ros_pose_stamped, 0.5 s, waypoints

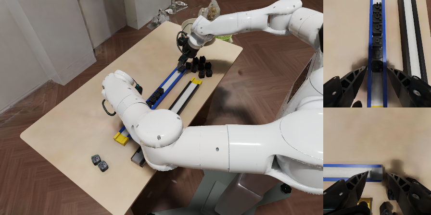R 567 -287 50, 37 3 -93, 7 -100 0, 51. L 537 120 52, 2 -31 -95, -100 -7 0, 51. Camera 117 498 799, 37 -50 -78, -80 -60 0
right_pose: {position: {x: 0.5666, y: -0.2869, z: 0.0500}, orientation: {x: -0.982, y: -0.035, z: -0.187, w: 0.009}}
right_gripper: {position: 0.0506}
left_pose: {position: {x: 0.5374, y: 0.1196, z: 0.0522}, orientation: {x: 0.723, y: -0.672, z: 0.115, w: 0.106}}
left_gripper: {position: 0.0507}

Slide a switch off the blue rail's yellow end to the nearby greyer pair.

right_pose: {position: {x: 0.5717, y: -0.2840, z: 0.0407}, orientation: {x: -0.981, y: -0.038, z: -0.188, w: 0.007}}
right_gripper: {position: 0.0480}
left_pose: {position: {x: 0.5361, y: 0.1139, z: 0.0426}, orientation: {x: 0.724, y: -0.672, z: 0.114, w: 0.107}}
left_gripper: {position: 0.0481}
